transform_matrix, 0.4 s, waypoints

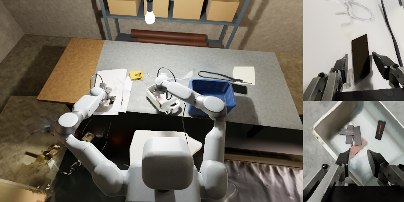R 689 9 135, 38 2 -92, -8 -100 -6, 33. L 680 400 41, 43 -8 -90, -17 -99 0, 45. Camera -115 38 1240, 55 2 -84, 3 -100 -1
right matrix: 0.922 -0.081 0.380 0.689 -0.096 -0.995 0.022 0.009 0.376 -0.057 -0.925 0.135; gripper: 0.033
left matrix: 0.884 -0.172 0.434 0.680 -0.153 -0.985 -0.078 0.400 0.441 0.002 -0.897 0.041; gripper: 0.045

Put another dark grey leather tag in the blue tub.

right matrix: 0.903 0.163 0.397 0.730 0.145 -0.987 0.077 0.010 0.404 -0.012 -0.915 0.058
left matrix: 0.861 -0.179 0.476 0.656 -0.155 -0.984 -0.089 0.399 0.484 0.003 -0.875 0.115
